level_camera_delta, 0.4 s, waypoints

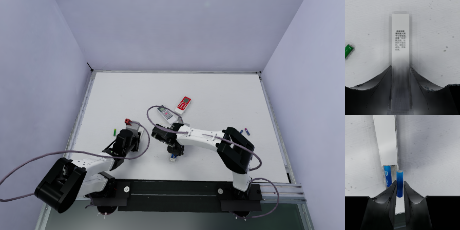R 19 918 325, 13 96 26, 95 -4 -31, 9. L -197 943 401, 22 62 76, 96 0 -27, 27. Camera 962, 0 86 51, 100 0 0

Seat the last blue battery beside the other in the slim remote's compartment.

R493492497500497504491 L500500500500500500473
